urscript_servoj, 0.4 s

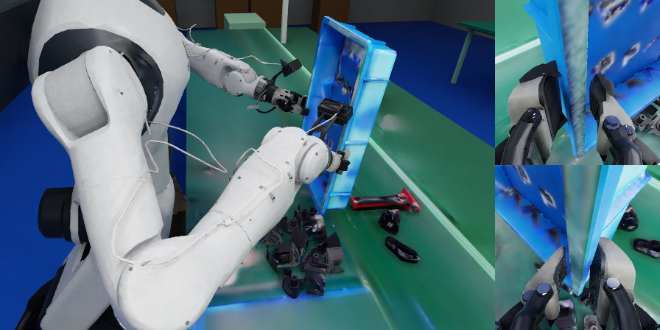R joints -58 -37 51 -120 -33 6 37, 466 -97 288, 66 61 -45, 67 -74 -3, 19. L joints 64 -23 -45 -112 29 -1 3, 481 187 290, 77 -60 -21, -61 -79 3, 20. Camera 151 -727 707, 13 83 -55, 99 -15 0
servoj([-1.0038, -0.6431, 0.8914, -2.0953, -0.5802, 0.0978, 0.6389]) # right
rq_move(214) # right
servoj([1.1210, -0.4083, -0.7874, -1.9509, 0.5082, -0.0088, 0.0454]) # left
rq_move(212) # left

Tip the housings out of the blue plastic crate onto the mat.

servoj([-0.8478, -0.8425, 0.8572, -2.0252, -0.4411, 0.2403, 0.9847]) # right
rq_move(255) # right
servoj([1.1141, -0.2348, -0.8768, -1.9738, 0.1793, -0.1226, -0.2142]) # left
rq_move(255) # left
